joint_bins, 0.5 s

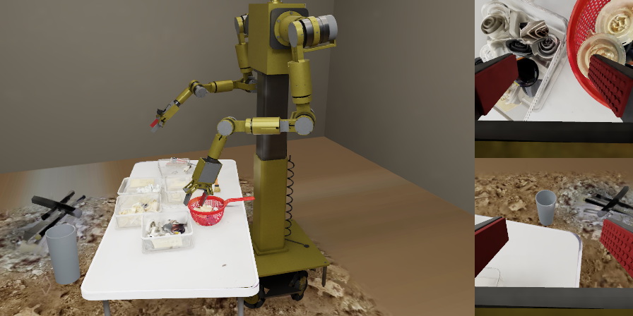R joints -101 89 -105 100 -21 -45 -158, 560 -438 228, 73 -4 -69, -1 -100 5, 83. L joints -81 -88 116 -95 9 64 41, 451 345 122, 38 -7 -92, -87 -37 -33, 68. Torso joints 402. Base. Camera 671 1882 884, -24 -91 -34, -97 26 0

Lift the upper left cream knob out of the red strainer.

128 128 128 128 128 128 128 255 116 119 152 136 139 169 221 211 128 128 128 128
